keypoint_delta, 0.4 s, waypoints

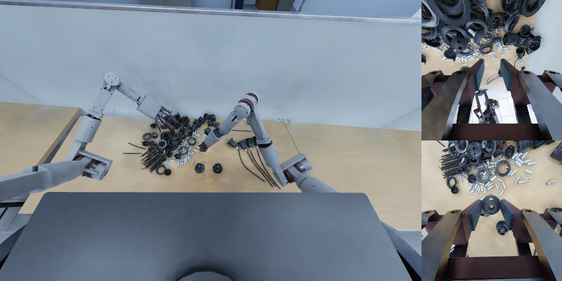R -23 589 295, -37 93 8, 72 23 66, 35. L -193 599 444, 64 76 -11, 43 -23 87, 29. Base. Head 0 60. Camera 744, 1 87 50, 100 -1 0

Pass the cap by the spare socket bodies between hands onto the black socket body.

R470510481583523476520504440 L497478526376566527361547522 E500500
